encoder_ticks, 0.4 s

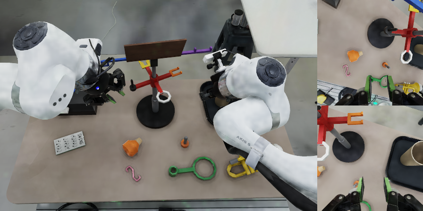R joints 14 -26 10 -136 4 141 0, 487 -189 291, 46 19 -87, 39 -92 0, 42. L joints -13 -26 -14 -120 -16 115 -55, 423 122 378, 26 -28 -92, 49 -78 38, 32. Camera -1 -8 982, 54 0 -84, -2 -100 -1
2211,1756,2157,496,2096,3647,2049,42,1904,1747,1883,687,1871,3352,1422,32

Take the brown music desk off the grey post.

2210,1756,2157,496,2096,3647,2049,42,1926,1776,1852,780,1872,3285,1252,32
